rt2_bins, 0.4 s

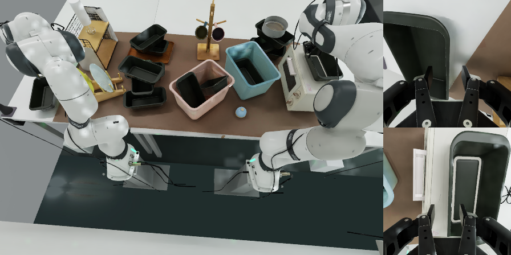R 475 -569 299, 4 -26 -96, 14 -95 27, 44. L 380 886 88, -41 17 -90, 28 -91 -30, 49. Camera -272 -10 951, 41 3 -91, 8 -100 1

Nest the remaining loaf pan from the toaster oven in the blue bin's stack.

0 128 128 128 128 128 127 125 128 129 128 129 128 128 112
